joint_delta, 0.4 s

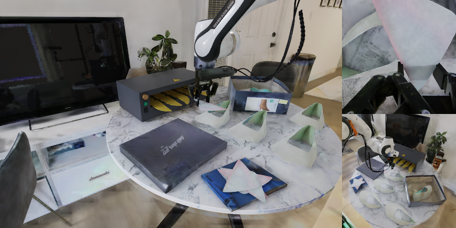R joints 6 40 -5 -100 2 142 23, 665 12 101, 0 -4 -100, 39 92 -3, 48. Camera 144 627 445, 69 -56 -45, -64 -77 -2

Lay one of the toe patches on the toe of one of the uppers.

R479552520550512500467479
